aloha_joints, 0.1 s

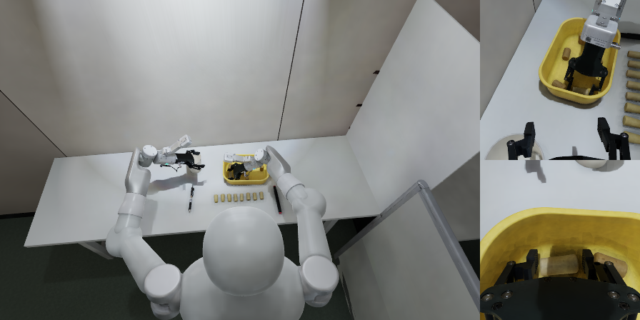R joints 77 6 -98 -29 47 4 57, 595 24 28, 11 66 -74, 99 -5 10, 47. L joints -67 40 52 -58 -29 23 -71, 593 169 187, 27 -77 -58, -95 -33 0, 71. Camera -112 7 1248, 55 -3 -84, -6 -100 -1
[-1.164, 0.705, 0.905, -1.012, -0.512, 0.406, -1.245, 1.00, 1.337, 0.111, -1.707, -0.498, 0.827, 0.063, 0.987, 0.66]

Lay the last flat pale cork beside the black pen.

[-1.164, 0.705, 0.905, -1.012, -0.512, 0.406, -1.245, 1.00, 1.329, 0.098, -1.709, -0.477, 0.825, 0.052, 0.990, 0.66]
